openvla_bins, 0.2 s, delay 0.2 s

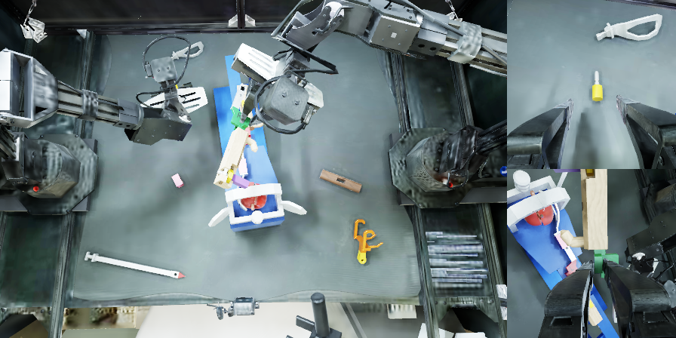R -8 -86 560, -51 56 65, -85 -42 -31, 8. L -209 -204 846, -25 -56 79, 95 -28 9, 44. Camera 812, 1 -25 -97

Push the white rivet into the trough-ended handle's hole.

128 128 128 128 128 128 0 128 126 139 130 129 132 147
